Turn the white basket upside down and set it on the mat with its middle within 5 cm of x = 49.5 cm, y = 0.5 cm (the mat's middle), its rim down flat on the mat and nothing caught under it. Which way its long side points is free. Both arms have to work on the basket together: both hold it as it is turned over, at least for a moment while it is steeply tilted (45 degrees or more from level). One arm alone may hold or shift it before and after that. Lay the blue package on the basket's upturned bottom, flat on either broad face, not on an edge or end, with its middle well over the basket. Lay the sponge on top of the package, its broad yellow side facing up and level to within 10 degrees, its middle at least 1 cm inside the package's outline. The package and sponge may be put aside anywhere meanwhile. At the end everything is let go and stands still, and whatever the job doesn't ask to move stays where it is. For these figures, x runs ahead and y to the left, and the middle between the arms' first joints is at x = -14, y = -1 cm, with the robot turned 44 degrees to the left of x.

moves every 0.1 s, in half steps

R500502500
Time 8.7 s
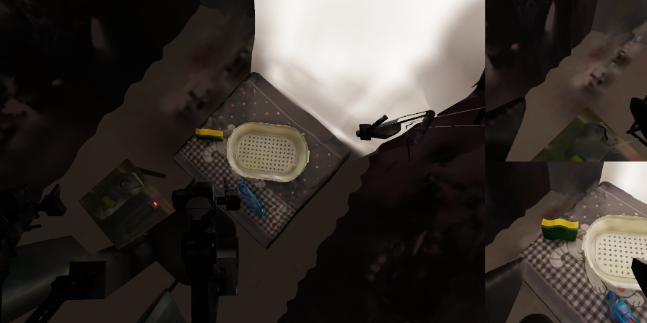C583 R472711264501566575600499500087 L349711259500565576600499500087

R504504501499504504500
R509510502495510509500
R511512502492516515500
R514516502491522519500
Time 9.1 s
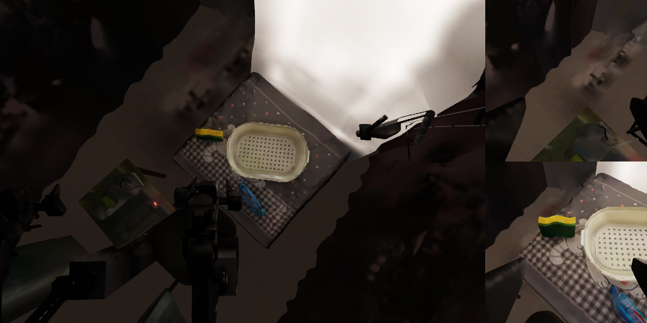C583 R474713264502569572600505492087 L349711259500565576600499500087

R518520500488526522500
R523524502487530526500
R526526501486534528500
R527528500486540531500
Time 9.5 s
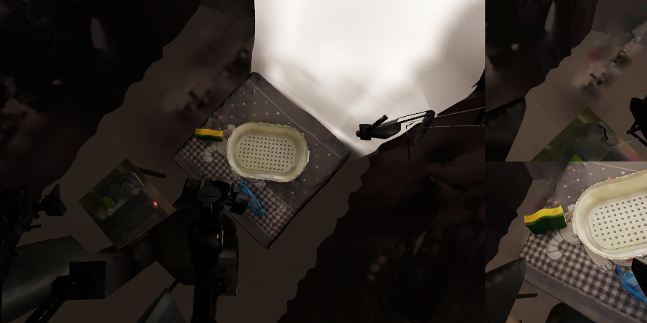C583 R479718264506576565593520468087 L349711259500565576600499500087

R528530498485544532500
R530534497483548534500
R534534495482552535500
R534534492482556535500
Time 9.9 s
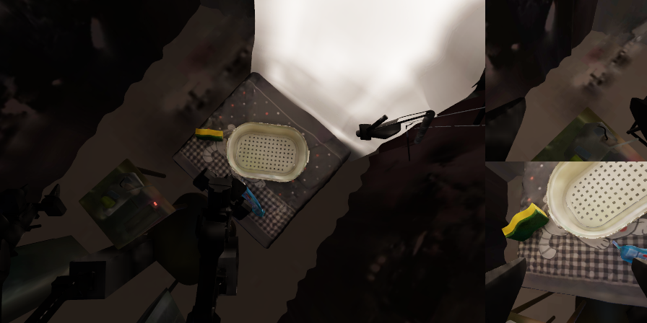C583 R486725264509585552570532436087 L349711259500565576600499500087

R535536491483558534500
R533536490483558534500
R535536488482560532500
R533534487482564529500
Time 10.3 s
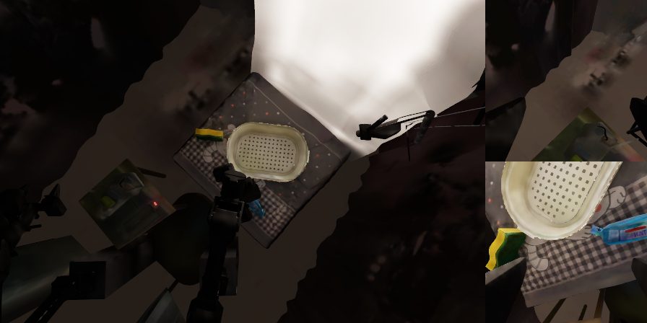C583 R494732261509592537529533410087 L349711259500565576600499500087

R533532484483564528500
R530532484484562526500
R530530481484562524500
R527528481484562521500
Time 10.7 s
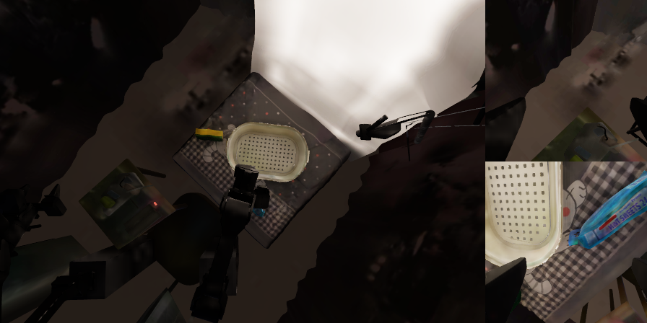C583 R501739257507597522482523404087 L349711259500565576600499500087

R527526481486560519500
R524524482485556516500
R522522482485552514500
R520518483487550512500
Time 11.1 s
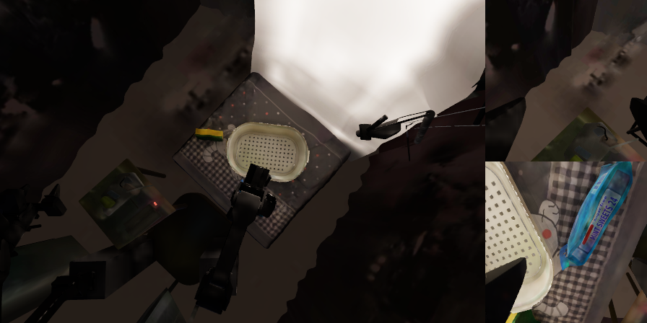C583 R505743254504599511449511414087 L349711259500565576600499500087

R517516483488544511500
R515514486489540509500
R511514488491532508500
R511510491493526505500
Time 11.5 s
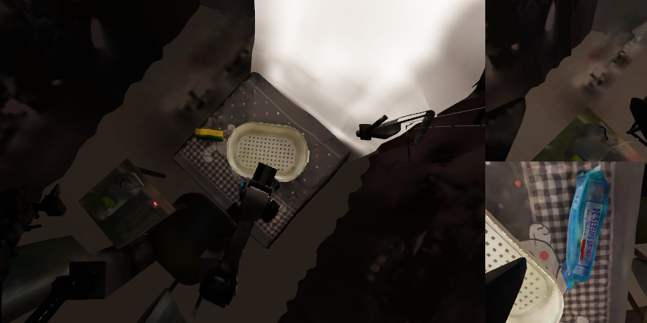C583 R509746250500600501426501433087 L349711259500565576600499500087

R507506493495518503500
R504504496497510503500
hold
hold
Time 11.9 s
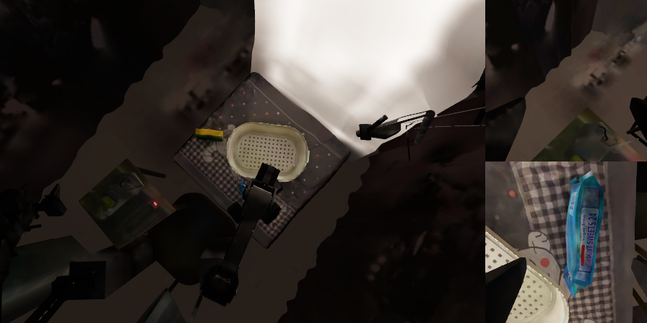C583 R510747249499600499421499438087 L349711259500565576600499500087

hold
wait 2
R497512500499502499495
R497524500499502499495
R499528499500502500492
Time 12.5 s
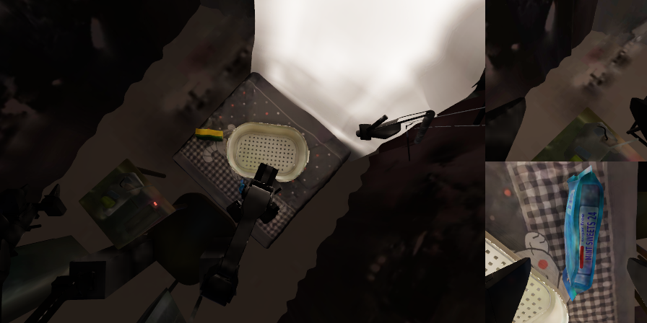C583 R509750249498600499421498439078 L349711259500565576600499500087

R497528497500500500493
R496528499
R496524499
R499524499501500499492
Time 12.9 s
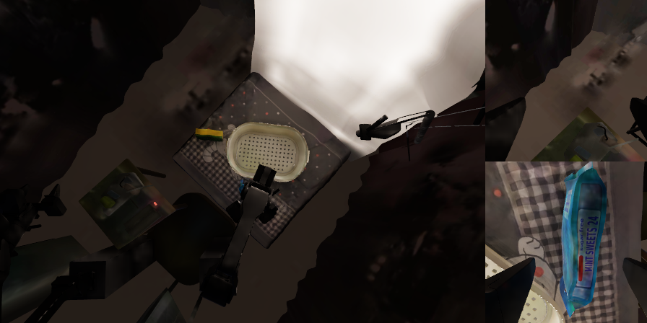C583 R508756248498600499421498439070 L349711259500565576600499500087

R500526500501500499492
R501528501500500500492
R501530501500500500494
R503530500500502500495
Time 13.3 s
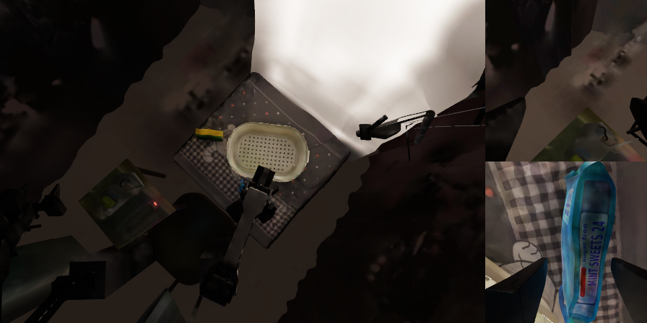C583 R508761248499600499421498439054 L349711259500565576600499500087

R500530500
R500528500
R500516500
R500504500503500500495
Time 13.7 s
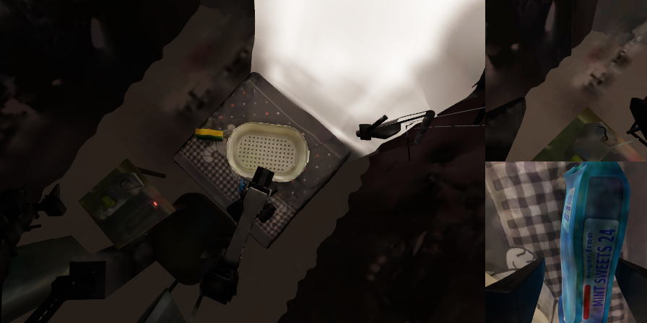C583 R508766248499600499421498439055 L349711259500565576600499500087

R501498501503500500495
R501498501500500500492
R500498500500500500492
R500498500500500500495
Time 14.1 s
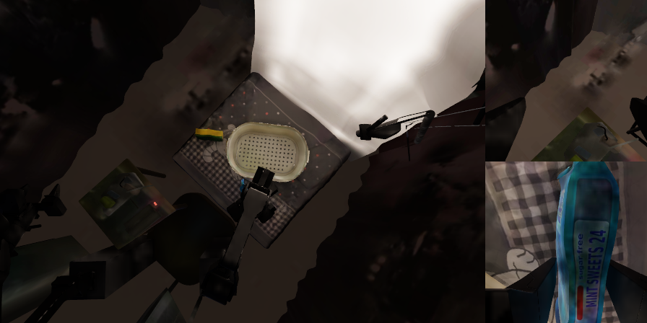C583 R508766248499600499421498439039 L349711259500565576600499500087

R500500500500500500492
R501500501500500500492
R501498501500500500492
R501498501501500499492
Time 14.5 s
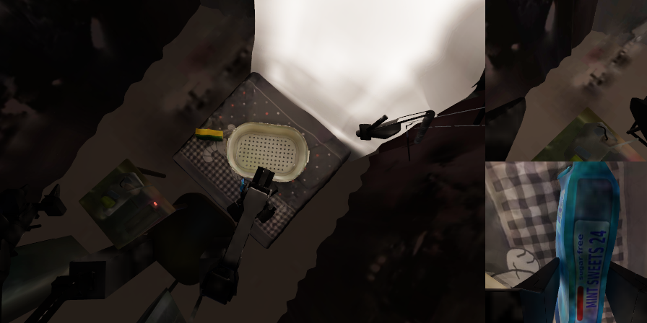C583 R508766248499600499421498439029 L349711259500565576600499500087

R500500500500500500492
R500498500500500500492
R501498501500500500495
R501500501500500500495
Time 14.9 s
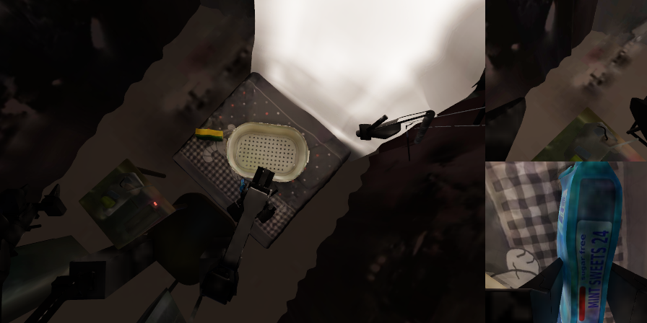C583 R508766248499600499421498439026 L349711259500565576600499500087

R501486501503500500506
R500474500
R500468500
R500468500
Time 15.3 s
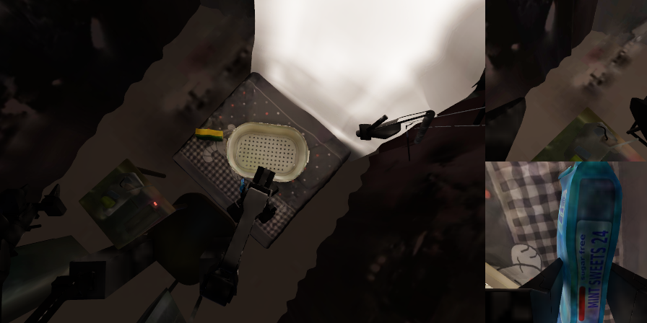C583 R508762248499600499421499439026 L349711259500565576600499500087

R500468500
R500470500
R500468500
R501468501
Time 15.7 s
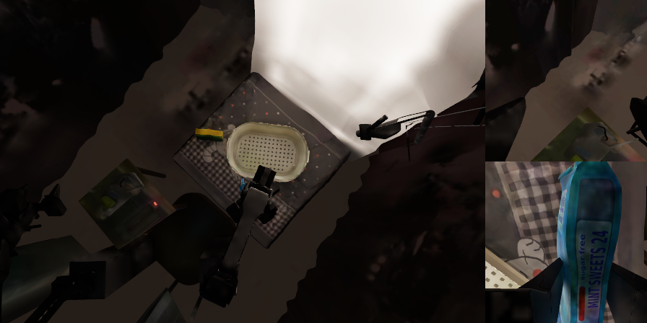C583 R508756248499600499421499439026 L349711259500565576600499500087

R500468500
R500468500
R501466501
R500470500
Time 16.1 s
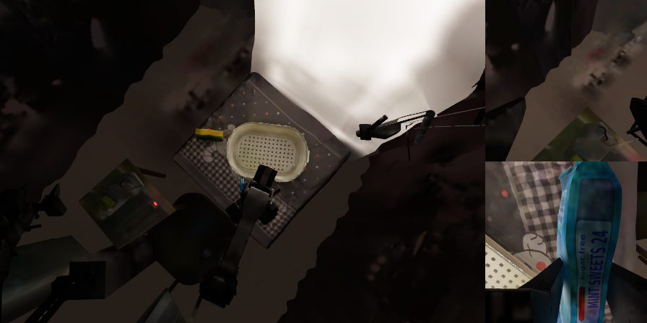C583 R508750248499600499421499439026 L349711259500565576600499500087

R500482500
R500494500
hold
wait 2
R488498516
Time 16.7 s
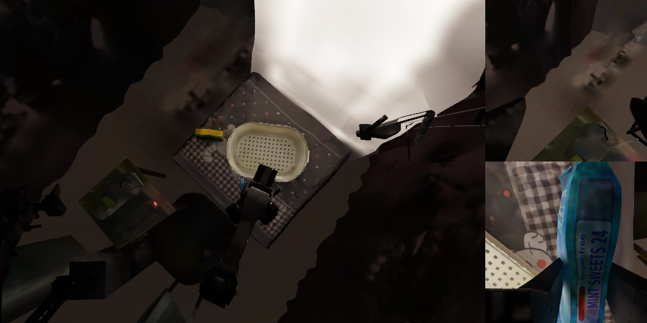C583 R508749249499600499421499439026 L349711259500565576600499500087

R452502557500492500500
R399508598500482500500
R352516615500476500500
R328522606501476501500
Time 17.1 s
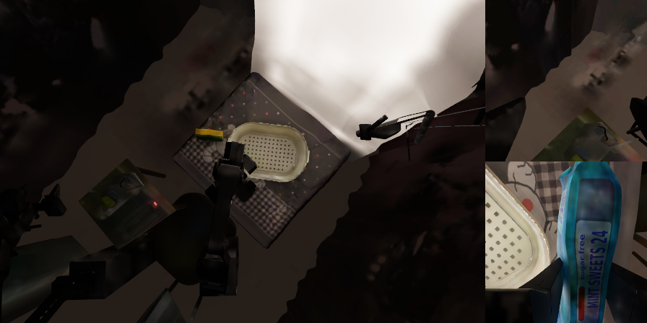C583 R486751267499600500430499429026 L349711259500565576600499500087

R336522579500480503500
R388516545499488501500
R453508517
R493502502
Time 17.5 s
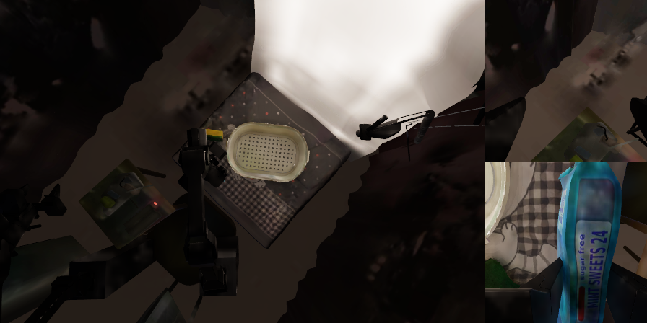C583 R467754275498600499435498424026 L349711259500565576600499500087

hold
hold
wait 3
R500512503
R500524503
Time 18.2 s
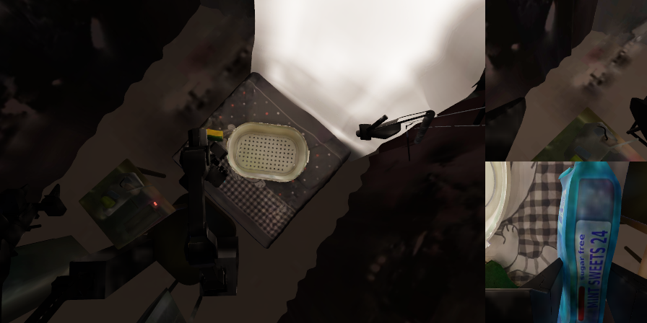C583 R467756275499600499435498424026 L349711259500565576600499500087

R500530500
R501530501
R501530501
R500530500
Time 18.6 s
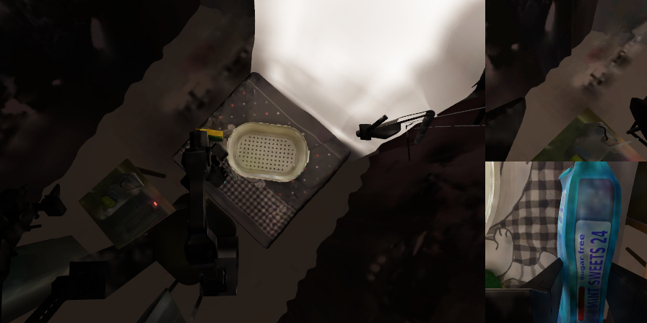C583 R467762275499600499435498424026 L349711259500565576600499500087

R500532500
R499528501
R501514501500500500514
R501504499500500500513
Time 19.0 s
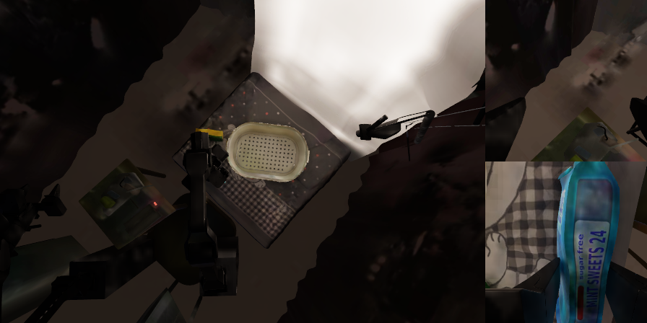C583 R467766275499600499435498424036 L349711259500565576600499500087

R500500500500500500507
hold
hold
hold
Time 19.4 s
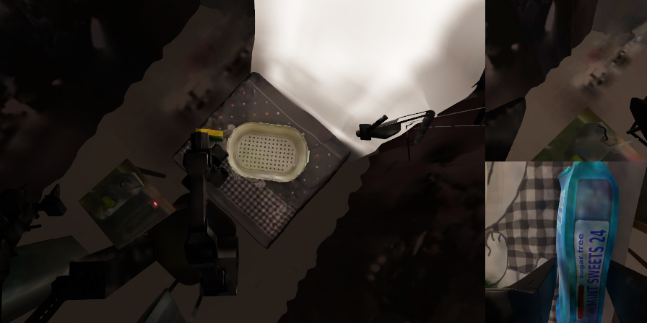C583 R467766275499600499435498424036 L349711259500565576600499500087

hold
hold
R500500500500500500530
R500500500500500500530
R499502499500500500517
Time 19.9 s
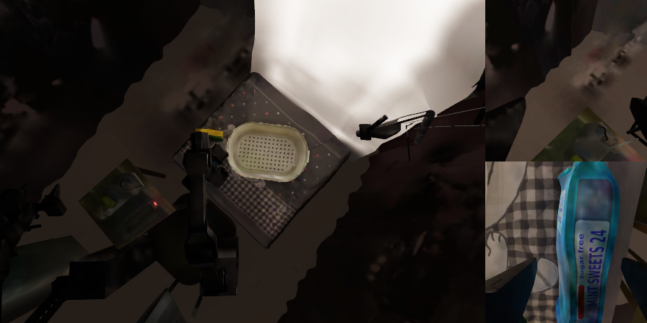C583 R467766275499600499435498424069 L349711259500565576600499500087

R500500500
hold
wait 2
R500488500500500500507
R500474500500500500507
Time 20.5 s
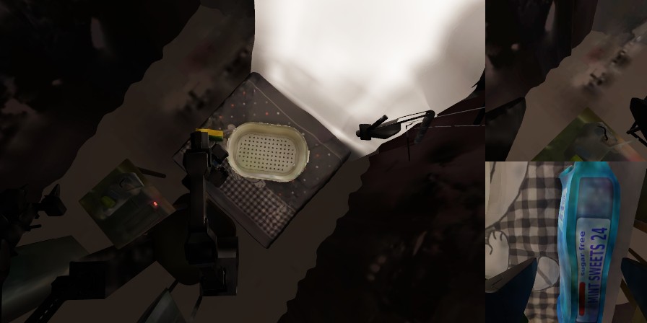C583 R467764276499600499435499424072 L349711259500565576600499500087

R500470500
R500472497
R500472497
R500480500
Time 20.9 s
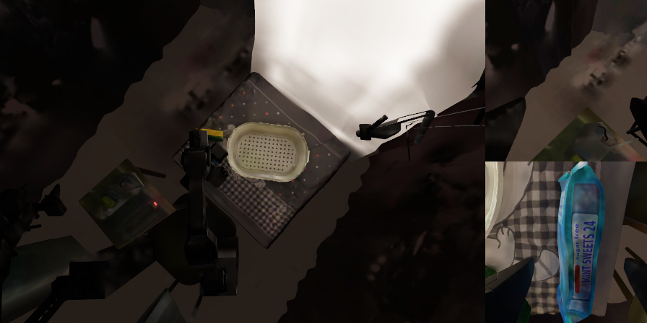C583 R467759275499600499435498424074 L349711259500565576600499500087

R500482497500500500506
R500476500500500500506
R500472500500500500505
R500470500
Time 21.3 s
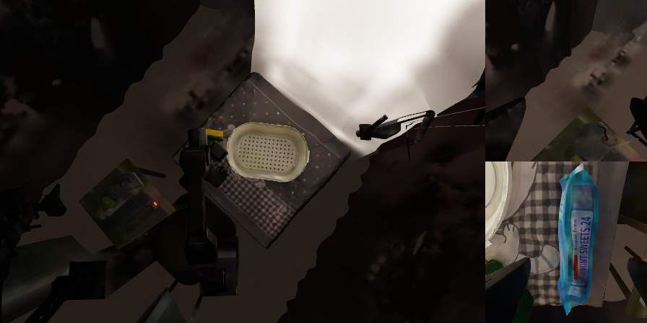C583 R467754275499600499435499424080 L349711259500565576600499500087

R501472499
R500482500
R499496499
hold
